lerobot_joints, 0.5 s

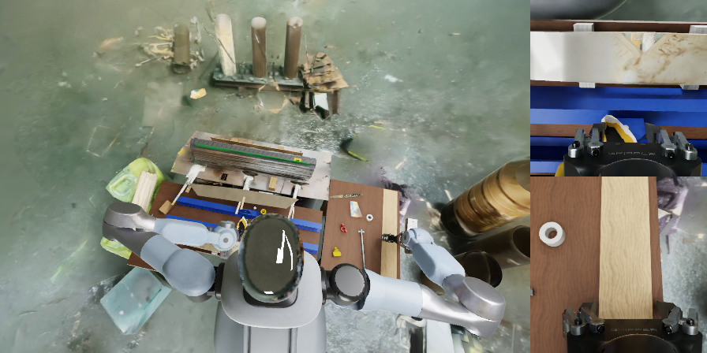R joints -155 9 83 96 96 -30 8, 281 -581 430, 26 -5 -97, -18 -98 0, 79. L joints -19 -30 95 -138 66 0 65, 281 157 501, 37 -7 -93, 18 98 0, 52. Camera -101 0 1794, 46 3 -88, 4 -100 -2
{"right_j1.pos": -154.8, "right_j2.pos": 8.8, "right_j3.pos": 82.6, "right_j4.pos": 95.8, "right_j5.pos": 95.5, "right_j6.pos": -30.5, "right_j7.pos": 7.8, "right_grip.pos": 76, "left_j1.pos": -18.7, "left_j2.pos": -29.9, "left_j3.pos": 94.7, "left_j4.pos": -138.4, "left_j5.pos": 66.1, "left_j6.pos": 0.1, "left_j7.pos": 64.7, "left_grip.pos": 50}

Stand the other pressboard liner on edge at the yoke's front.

{"right_j1.pos": -154.8, "right_j2.pos": 8.9, "right_j3.pos": 82.6, "right_j4.pos": 95.8, "right_j5.pos": 95.5, "right_j6.pos": -30.3, "right_j7.pos": 7.7, "right_grip.pos": 30, "left_j1.pos": -34.0, "left_j2.pos": -33.0, "left_j3.pos": 82.5, "left_j4.pos": -132.5, "left_j5.pos": 25.3, "left_j6.pos": -19.7, "left_j7.pos": 70.5, "left_grip.pos": 10}
